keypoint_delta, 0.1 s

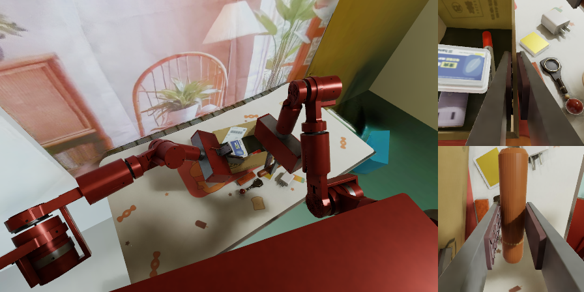R 167 581 365, 0 100 0, 51 0 -86, 20. L 71 599 410, 74 61 30, 34 6 -94, 4. Base. Head -17 52. Camera 692, 0 79 62, 100 0 0

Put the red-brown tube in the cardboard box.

R495482528504500486497500510 L497500502497500506500501498 B500500499 E500500
